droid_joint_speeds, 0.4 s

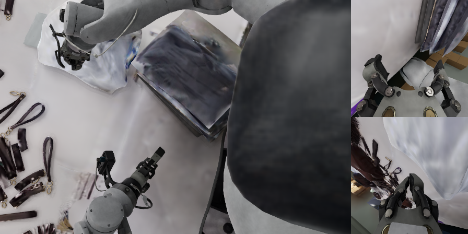R joints -8 -59 4 -61 95 49 -18, 629 -192 134, 46 16 -87, -82 -29 -49, 0. L joints 39 -45 -26 -104 -14 19 -64, 290 42 134, -24 -63 -74, -26 -69 67, 120. Camera 217 62 944, 6 -21 -98, -96 -27 0

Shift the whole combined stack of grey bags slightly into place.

[0.02, -0.03, -0.14, 0.06, 0.04, -0.10, 0.07, 1.00, 0.00, 0.00, 0.00, 0.00, 0.00, 0.00, 0.00, 0.00]
